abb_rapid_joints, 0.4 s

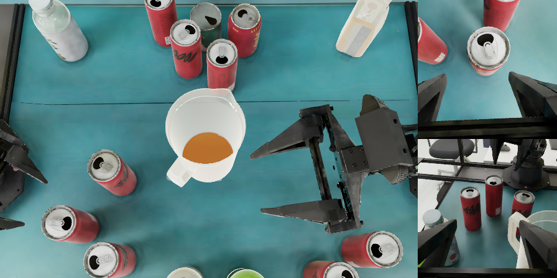R joints 11 -24 46 1 -8 -1, -71 -59 294, -16 96 -23, 99 16 1, 64. L joints -23 -59 62 0 49 -1, -80 282 186, -25 -57 -78, -92 39 1, 64. Camera -165 6 807, 28 1 -96, 0 -100 -1
T_ROB_R: MoveAbsJ [10.7,-24.2,45.6,0.8,-7.9,-0.7], vmax, fine, tool0;
T_ROB_R: g_MoveTo 63.7;
T_ROB_L: MoveAbsJ [-23.4,-59.4,61.8,0.3,48.9,-0.6], vmax, fine, tool0;
T_ROB_L: g_MoveTo 63.8;

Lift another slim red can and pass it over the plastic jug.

T_ROB_R: MoveAbsJ [10.8,-21.6,48.3,-1.2,-14.8,1.2], vmax, fine, tool0;
T_ROB_R: g_MoveTo 64.6;
T_ROB_L: MoveAbsJ [-26.3,-56.6,61.7,0.5,49.3,-1.1], vmax, fine, tool0;
T_ROB_L: g_MoveTo 64.6;
